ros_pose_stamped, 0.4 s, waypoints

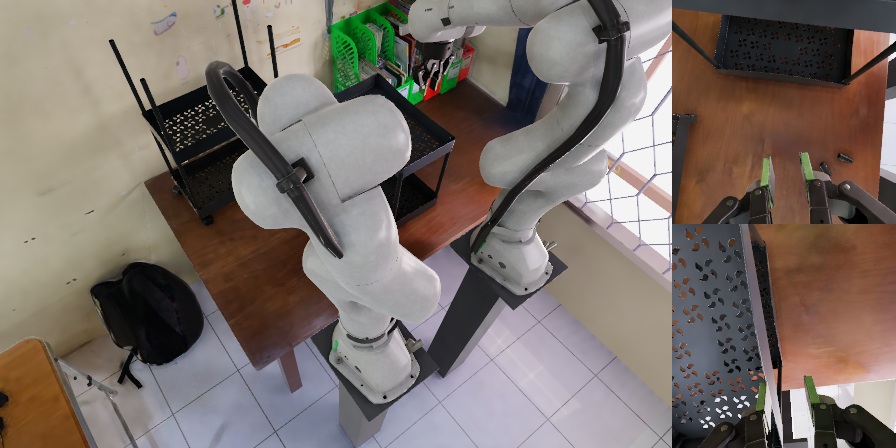R 425 -308 367, 0 3 -100, 2 -100 -3, 36. L 404 77 295, 9 -41 -91, -96 -26 2, 30. Camera -285 499 1219, 46 -32 -83, -57 -82 -1
right_pose: {position: {x: 0.4254, y: -0.3082, z: 0.3673}, orientation: {x: -1.000, y: -0.008, z: 0.000, w: 0.016}}
right_gripper: {position: 0.0364}
left_pose: {position: {x: 0.4041, y: 0.0774, z: 0.2953}, orientation: {x: 0.778, y: -0.591, z: 0.165, w: 0.138}}
left_gripper: {position: 0.0295}

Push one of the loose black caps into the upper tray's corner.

right_pose: {position: {x: 0.3970, y: -0.3573, z: 0.3877}, orientation: {x: -0.995, y: -0.006, z: -0.003, w: 0.098}}
right_gripper: {position: 0.0357}
left_pose: {position: {x: 0.3738, y: 0.0966, z: 0.2405}, orientation: {x: 0.819, y: -0.565, z: 0.076, w: 0.067}}
